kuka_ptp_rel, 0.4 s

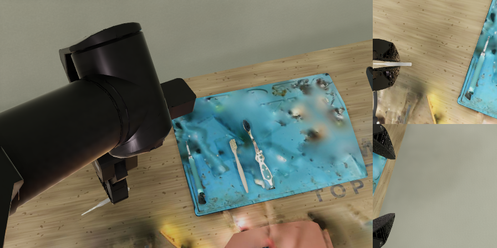R joints -4 -7 -30 -148 10 69 56, 483 -343 260, 94 24 -24, 25 -97 1, 92. L joints -106 7 -123 -73 60 62 -47, 511 87 59, -3 9 -100, -99 -16 2, 6. Camera 162 94 761, 52 -20 -83, -37 -93 0

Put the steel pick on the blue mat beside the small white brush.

L: PTP_REL {A1 -1.21, A2 2.04, A3 -0.53, A4 -6.67, A5 -8.82, A6 -11.40, A7 -3.69}
L: GRIP(0.0)
